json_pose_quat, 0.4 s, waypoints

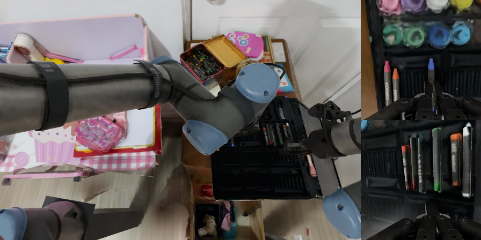R 315 -242 32, 0 43 -90, 14 -90 -42, 0. L 347 -89 37, 0 0 -100, 17 -99 0, 5. Camera 123 -7 670, 37 13 -92, 15 -98 -8
{"right": {"position": [0.315, -0.242, 0.032], "rotation": [0.218, -0.973, -0.068, -0.016], "gripper": 0.000}, "left": {"position": [0.347, -0.089, 0.037], "rotation": [0.000, 0.997, 0.083, 0.002], "gripper": 0.005}}

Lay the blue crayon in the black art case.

{"right": {"rotation": [0.218, -0.973, -0.072, -0.014]}, "left": {"position": [0.346, -0.089, 0.037], "rotation": [-0.001, 0.996, 0.089, 0.000], "gripper": 0.030}}
